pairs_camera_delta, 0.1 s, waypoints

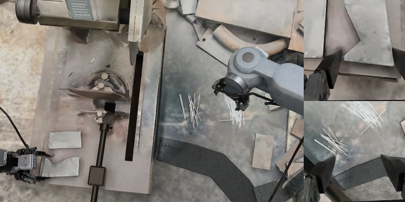R 224 1 1277, 0 28 96, 77 61 -17, 69. L -325 209 1339, 62 19 76, 4 96 -28, 65. Camera 1434, 0 -27 -96

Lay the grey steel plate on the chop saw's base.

R: position x=+4 y=+1 z=+2 rotation rx=-0.1 ry=+0.2 rz=-0.4 | L: position x=-2 y=+0 z=+4 rotation rx=-0.1 ry=-0.1 rz=-0.5 grip=+14
